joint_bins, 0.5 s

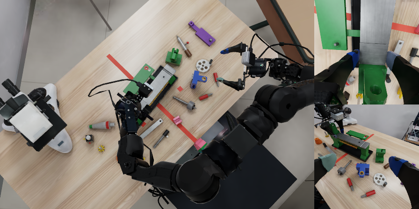R joints -54 63 8 94 33 23 48, 215 -227 217, 76 60 -24, 62 -78 0, 100. L joints -55 -27 71 61 -40 -42 43, 333 73 99, 5 -34 -94, -99 -15 0, 48. Camera 67 239 1402, 17 -16 -97, -69 -72 0

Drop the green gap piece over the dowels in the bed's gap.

128 128 128 128 128 128 128 254 127 129 128 127 128 126 128 164
